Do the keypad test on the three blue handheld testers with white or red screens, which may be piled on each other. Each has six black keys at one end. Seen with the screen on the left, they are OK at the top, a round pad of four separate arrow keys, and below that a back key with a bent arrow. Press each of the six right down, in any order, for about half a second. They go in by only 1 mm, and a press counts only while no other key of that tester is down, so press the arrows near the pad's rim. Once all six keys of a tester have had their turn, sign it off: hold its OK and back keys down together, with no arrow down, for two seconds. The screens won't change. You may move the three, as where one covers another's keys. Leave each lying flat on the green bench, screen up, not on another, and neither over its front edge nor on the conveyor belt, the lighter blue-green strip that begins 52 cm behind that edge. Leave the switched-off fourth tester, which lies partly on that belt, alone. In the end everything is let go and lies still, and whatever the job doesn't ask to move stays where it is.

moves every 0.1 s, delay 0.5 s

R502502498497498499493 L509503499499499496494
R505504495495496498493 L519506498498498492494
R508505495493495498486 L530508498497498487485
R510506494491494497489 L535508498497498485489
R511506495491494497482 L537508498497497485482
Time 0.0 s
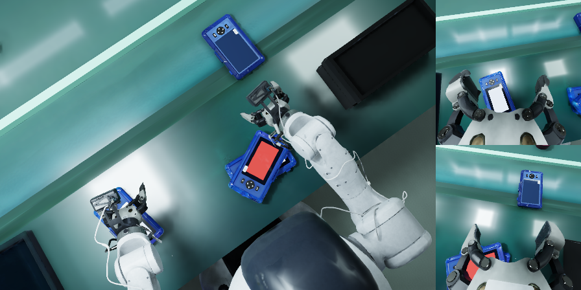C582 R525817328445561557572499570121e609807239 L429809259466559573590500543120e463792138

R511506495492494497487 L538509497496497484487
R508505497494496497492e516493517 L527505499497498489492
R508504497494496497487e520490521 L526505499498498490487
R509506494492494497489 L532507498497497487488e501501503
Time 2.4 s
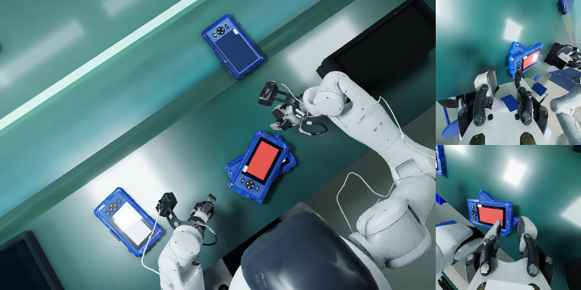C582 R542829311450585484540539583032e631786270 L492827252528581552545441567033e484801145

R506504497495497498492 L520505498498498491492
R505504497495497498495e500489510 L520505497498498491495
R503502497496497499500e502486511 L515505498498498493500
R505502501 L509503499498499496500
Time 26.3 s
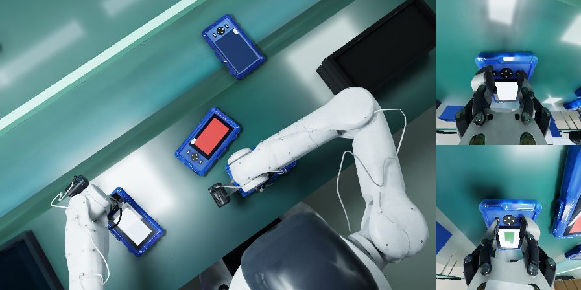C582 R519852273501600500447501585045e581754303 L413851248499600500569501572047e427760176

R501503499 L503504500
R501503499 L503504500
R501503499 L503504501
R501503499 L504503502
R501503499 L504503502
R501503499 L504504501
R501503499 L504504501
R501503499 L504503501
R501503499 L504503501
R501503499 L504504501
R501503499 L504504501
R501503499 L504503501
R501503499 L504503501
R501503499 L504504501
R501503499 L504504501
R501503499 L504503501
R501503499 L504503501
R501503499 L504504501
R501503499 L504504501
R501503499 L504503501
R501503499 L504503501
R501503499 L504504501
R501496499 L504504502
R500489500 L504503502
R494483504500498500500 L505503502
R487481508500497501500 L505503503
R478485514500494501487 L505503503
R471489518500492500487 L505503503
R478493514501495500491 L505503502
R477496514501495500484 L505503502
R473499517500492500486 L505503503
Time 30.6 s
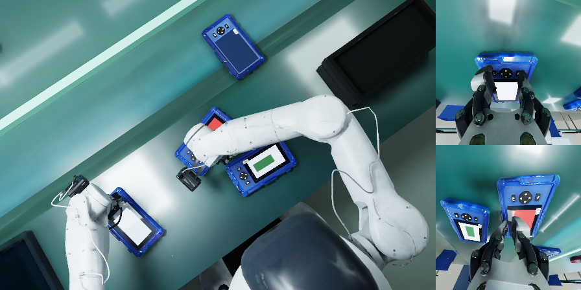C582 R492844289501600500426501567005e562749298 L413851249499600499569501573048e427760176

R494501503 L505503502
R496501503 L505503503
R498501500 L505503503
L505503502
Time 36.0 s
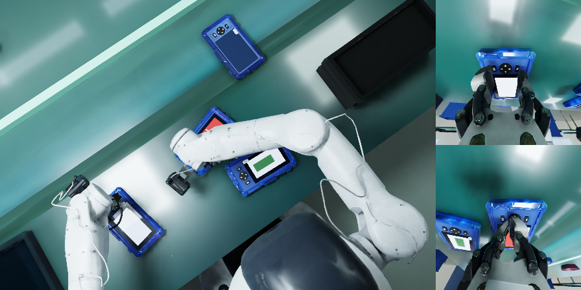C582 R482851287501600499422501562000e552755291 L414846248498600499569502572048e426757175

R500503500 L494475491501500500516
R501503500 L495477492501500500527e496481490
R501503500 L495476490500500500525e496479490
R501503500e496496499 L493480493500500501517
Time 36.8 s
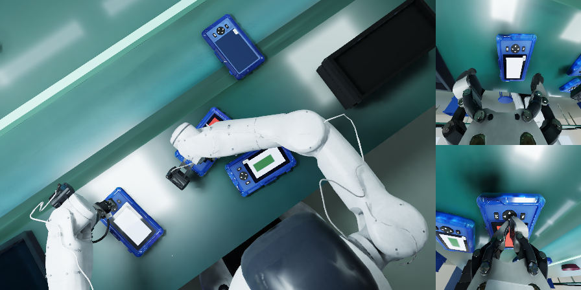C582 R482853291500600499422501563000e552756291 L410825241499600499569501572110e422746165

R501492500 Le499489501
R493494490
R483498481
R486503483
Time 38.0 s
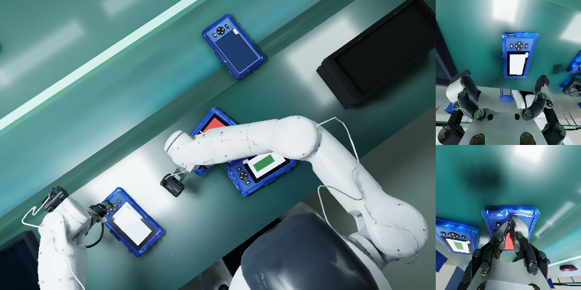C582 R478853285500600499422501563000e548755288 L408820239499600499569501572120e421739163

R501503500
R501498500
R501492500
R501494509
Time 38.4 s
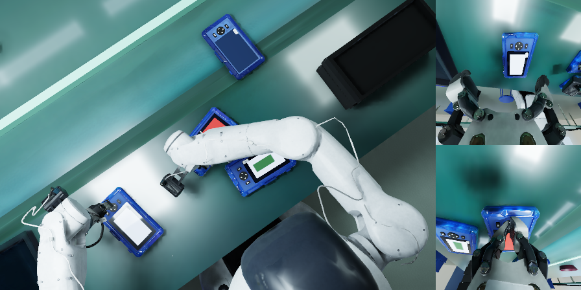C582 R478853285500600499422501563000e547755288 L408820239498600499569502572120e421737163

R499497520
R500503517 Le500493502
R501506507 Le500492502
R502506499
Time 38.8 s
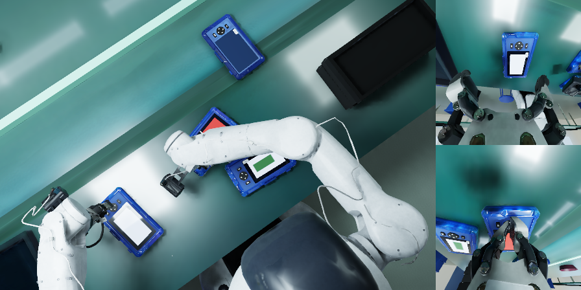C582 R478853285500600499422501563000e548755288 L408820239499600499569502572120e421737163

R501504499
R501503500
R501503500
R501503500e496497498
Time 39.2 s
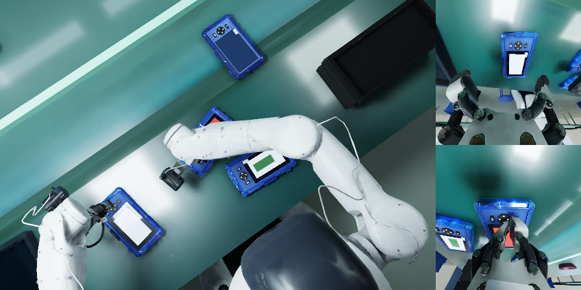C582 R477852290500600499422501563000e548755288 L408820239499600499569501572120e421736164

R501503500e496497498
R501503500
R501503500
R501498500
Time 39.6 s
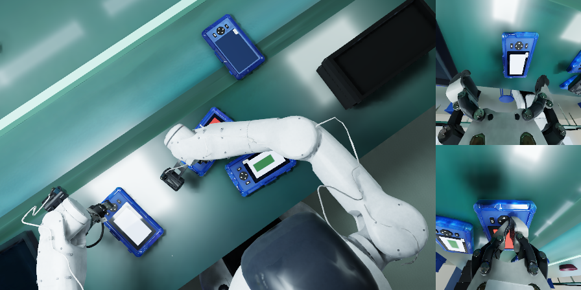C582 R478853290500600499422501563000e548755288 L408820239499600499569502572120e421735164

R501492500
R495494505
R488498512 Le500493502
R491503508 Le500492502
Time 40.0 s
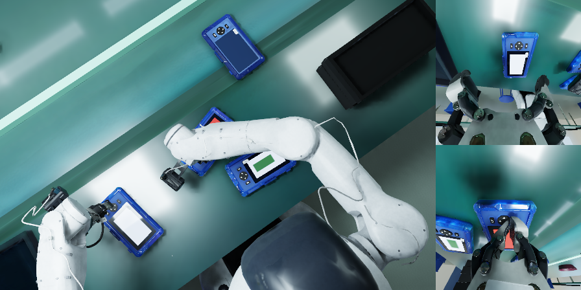C582 R478853290501600499422501562000e547754288 L408820239499600499569502572120e421735164

R497506502
R500506500
R501504500
R501503500
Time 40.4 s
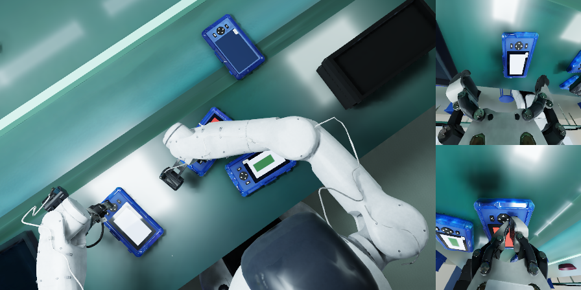C582 R476851291501600499422501562000e546753287 L408820239499600499569501572120e421735164

R501503500
R501503500
R501503500
R501503500
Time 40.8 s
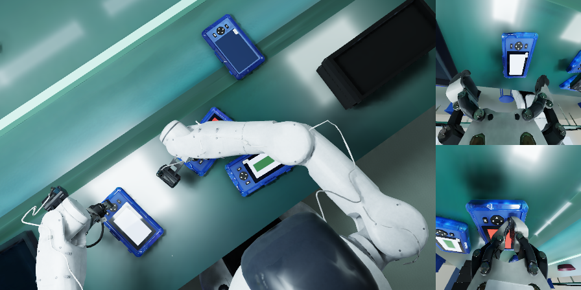C582 R475853292500600499422501563000e544755285 L408820239498600499569502572120e421733165

R501503500
R501497500
R501490500
R506491496500500500523
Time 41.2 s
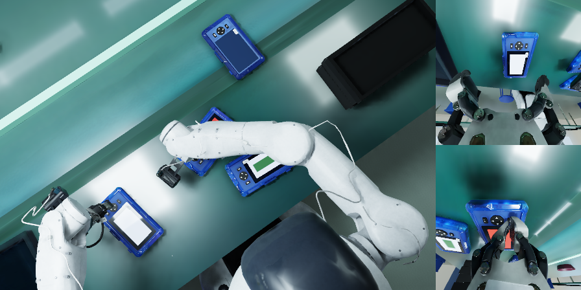C582 R475853292501600499422501563000e544755285 L408820239499600499569502572120e421733165

R509495494501500500523
R508500495500500499518e504492505 Le500494502
R507500495500500500527e503492504 Le500494502
R507499497501500500524
R508499495500500500515
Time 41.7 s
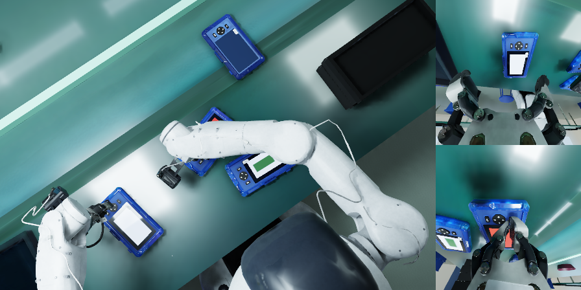C582 R475851291501600499422501563002e545754286 L408820239499600499569502572120e421733165

R506499498
R504502500
R502504501
R501506501
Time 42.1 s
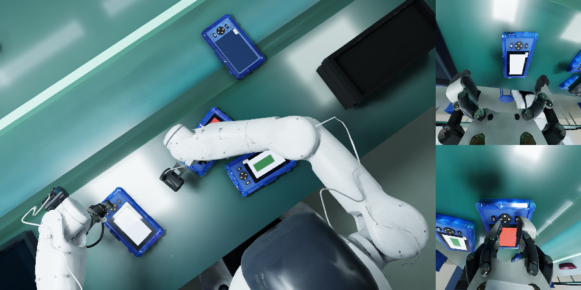C582 R478851289501600499422501563031e547752288 L408820239499600499569501572120e421732165

R500508501
R500506501
R501503500
R501503500
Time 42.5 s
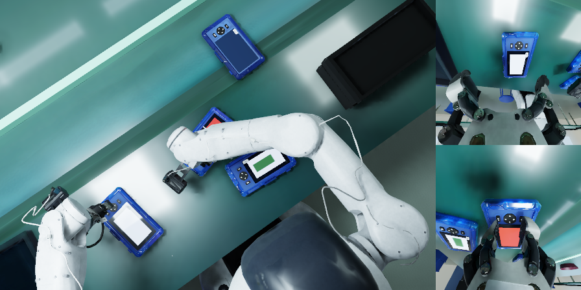C582 R480851288501600499422501563046e548751289 L408820239499600499569502572120e421732165

R501503500
R501503500
R501503500
R501503500
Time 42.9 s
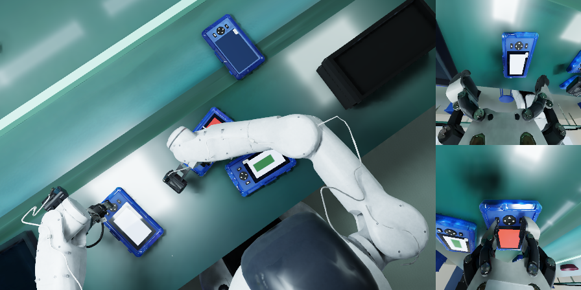C582 R480852288501600499422501563045e548752289 L408820239499600499569502572120e421732165

R501503500
R501503500
R501503500
R501503500
R501503500
R501503500
R501503500
R501503500
R501503500
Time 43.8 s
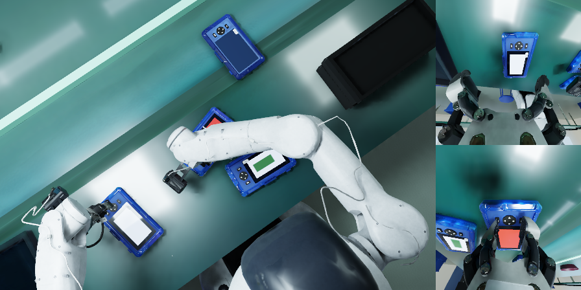C582 R480852288501600499422501563045e548752289 L408820239499600499569502572120e421732165

R501503500
R501503500
R501503500
R501503500
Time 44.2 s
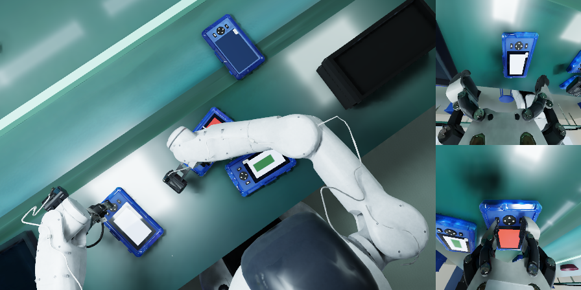C582 R480852288501600499422501563045e548752289 L408820239499600499569502572120e421732165

R501503500
R501503500
R501503500
R501503500
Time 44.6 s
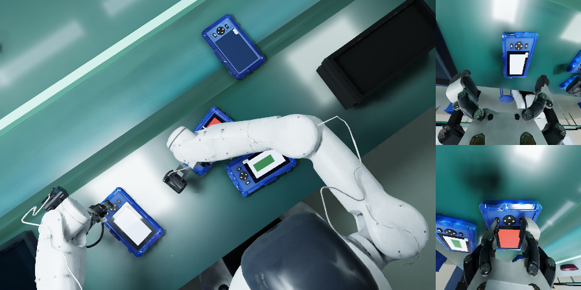C582 R480852288501600499422501563045e548752289 L408820239499600499569502572120e421732165

R501503500
R501503500
R501503500
R501503500
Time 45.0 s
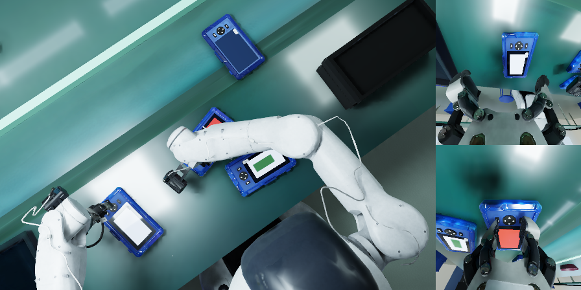C582 R480852288501600499422501563045e548752289 L408820239499600499569502572120e421732165

R501503500
R501503500
R501496500
R501490500
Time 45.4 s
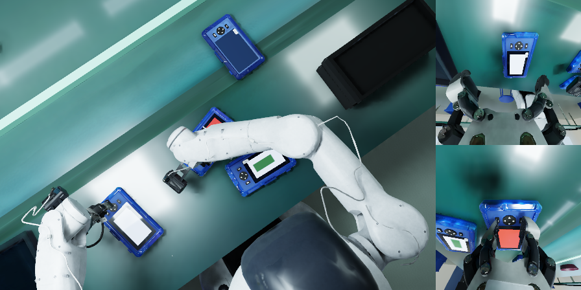C582 R480852288501600499422501563045e548752289 L408820239499600499569502572120e421732165

R503480501500500500507
R504473503501500500507
R507468504501500500520
R509466503500500500517
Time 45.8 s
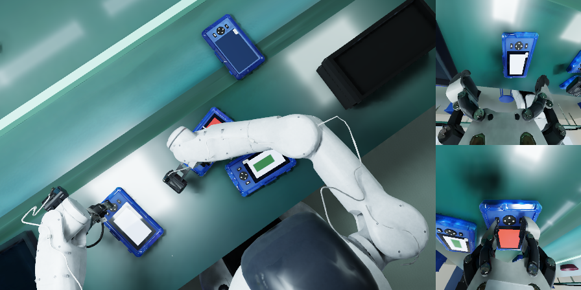C582 R480852288501600499422501563045e548751289 L408820239499600499569502572120e421732165

R512464504500501501532
R514463504501501501523
R515465504501500500532
R514467504500500500521e520484510
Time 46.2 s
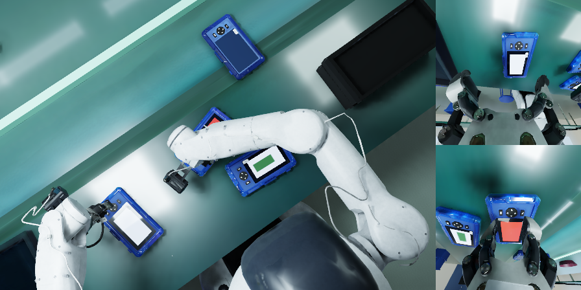C582 R481845288501600499422501563054e550746292 L408820239499600499569502572120e421732165

R512472504500500501525e518488508
R510477502500500501515
R506487501500500500509
R501494501
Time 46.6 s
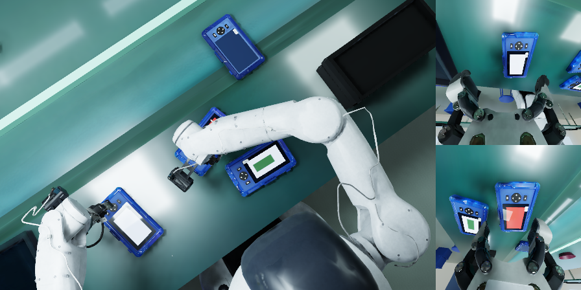C582 R486831288501600499422501563091e557738297 L408820239499600499569502572120e421732165

hold
hold
hold
hold
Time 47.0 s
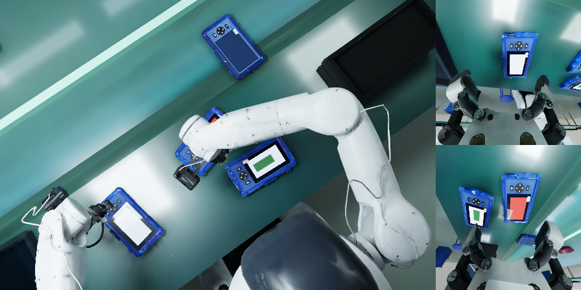C582 R491822289501600499422501563119e563733300 L408820239499600499569502572120e421732165

hold
hold
hold
hold
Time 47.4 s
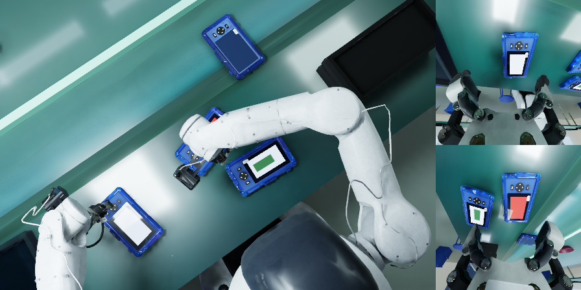C582 R491821289501600499422501563119e563732300 L408820239499600499569502572120e421732165

hold
hold
hold
hold
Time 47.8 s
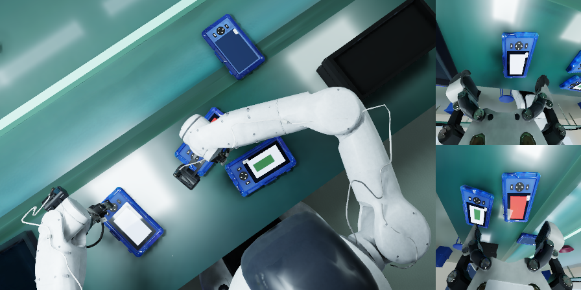C582 R491821290501600499422501563119e563732300 L408820239499600499569502572120e421732165

hold
hold
hold
hold
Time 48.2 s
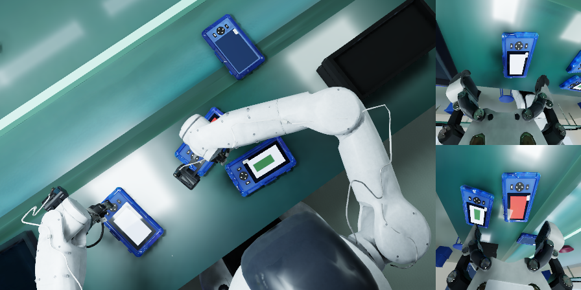C582 R491821290501600499422501563119e563732300 L408820239499600499569502572120e421732165

done
